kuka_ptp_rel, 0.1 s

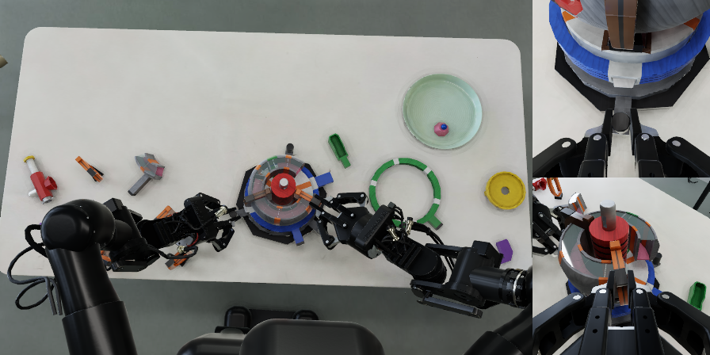R joints 70 -43 -25 108 -107 -16 -15, 348 -66 164, 51 70 -50, 82 -58 2, 16. L joints -81 19 58 -88 81 27 5, 332 116 45, 34 -57 -75, -88 -48 -2, 19. Camera 140 29 1358, 21 1 -98, 5 -100 0

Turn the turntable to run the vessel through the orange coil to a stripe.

R: PTP_REL {A1 -0.41, A2 0.17, A3 -0.02, A4 0.34, A5 -0.40, A6 -0.20, A7 -1.18}
R: GRIP(12.2)
L: PTP_REL {A1 0.70, A2 0.08, A3 -1.52, A4 -1.82, A5 1.85, A6 -1.13, A7 2.81}
L: GRIP(17.2)
